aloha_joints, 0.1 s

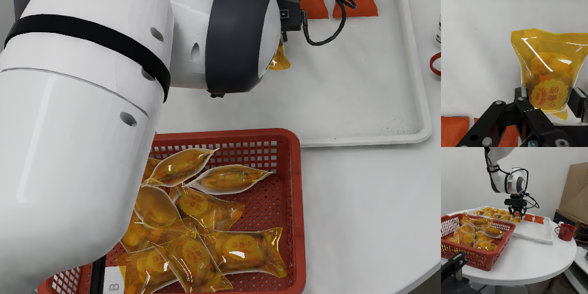R joints -5 72 5 -62 -16 147 2, 801 -15 36, 21 -5 -98, -12 99 -8, 48. Camera -97 -209 855, 61 21 -76, 19 -97 -12
[-0.080, 1.260, 0.091, -1.090, -0.277, 2.561, 0.029, 0.55]

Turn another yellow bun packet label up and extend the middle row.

[-0.081, 1.279, 0.097, -1.058, -0.281, 2.555, 0.003, 0.71]
